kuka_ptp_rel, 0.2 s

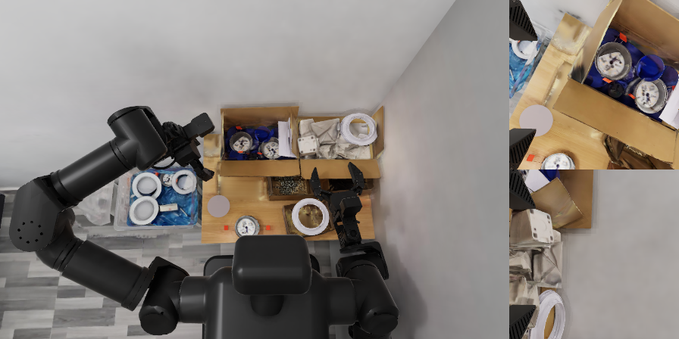R joints 42 -8 -7 -161 -11 34 2, 400 -225 195, 97 13 -19, 13 -99 1, 108. L joints 43 125 67 -116 92 75 -25, 398 181 233, 11 -23 -97, -90 -44 0, 101. Camera 59 19 1176, 31 1 -95, -1 -100 -1

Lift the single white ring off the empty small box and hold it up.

R: PTP_REL {A1 10.83, A2 -0.22, A3 1.27, A4 -0.29, A5 2.45, A6 -10.96, A7 0.03}
L: GRIP(101.4)
